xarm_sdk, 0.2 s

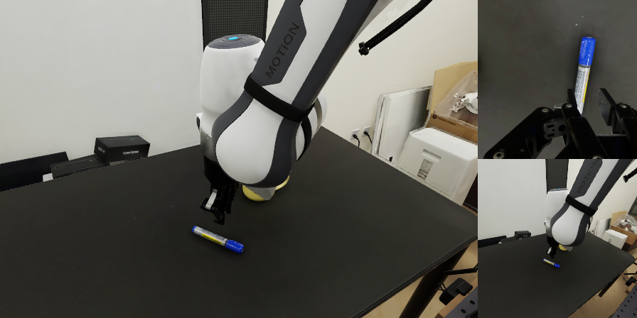R 508 167 91, 12 -2 -99, -58 81 -8, 30. Camera 128 368 504, 71 -44 -54, -51 -86 2
arm.set_servo_cartesian([508.0, 167.1, 91.5, -175.2, 4.7, -144.3])
arm.set_gripper_position(291)

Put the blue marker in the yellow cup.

arm.set_servo_cartesian([500.4, 163.8, 60.4, -178.7, 9.6, -146.8])
arm.set_gripper_position(487)
